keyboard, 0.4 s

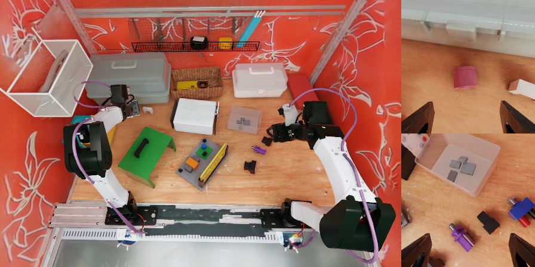R 288 685 419, -30 78 55, 94 16 29, 69. L -358 759 592, -20 75 63, 97 6 24, 56. Camera 845, -2 86 51, 100 2 0

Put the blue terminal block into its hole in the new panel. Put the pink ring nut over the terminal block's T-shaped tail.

R> d65 f22 w36 i10 q22 j2 L> d1 f11
